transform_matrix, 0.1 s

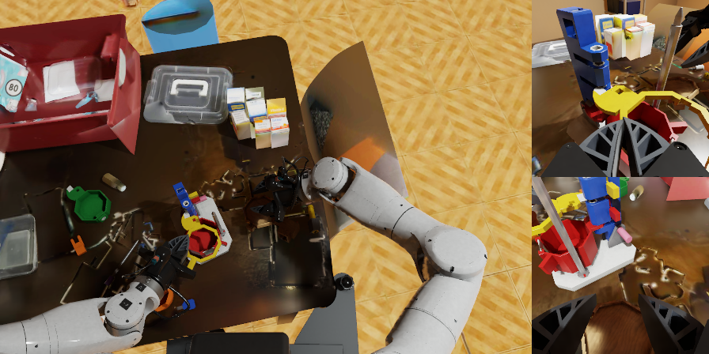R 447 1 106, 2 76 -65, 100 -6 -4, 43. L 334 183 127, 80 -33 -49, -39 -92 -1, 8. Camera 69 -40 1194, 38 2 -92, 1 -100 -1
right matrix: 0.069 0.997 0.020 0.447 0.644 -0.060 0.762 0.001 0.762 -0.040 -0.647 0.106; gripper: 0.043
left matrix: 0.451 -0.388 0.804 0.334 -0.195 -0.922 -0.335 0.183 0.871 -0.006 -0.491 0.127; gripper: 0.008

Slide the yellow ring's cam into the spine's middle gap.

right matrix: 0.069 0.997 0.019 0.447 0.645 -0.059 0.762 0.001 0.761 -0.040 -0.647 0.106
left matrix: 0.449 -0.388 0.805 0.339 -0.197 -0.922 -0.335 0.185 0.872 -0.008 -0.490 0.127; gripper: 0.000
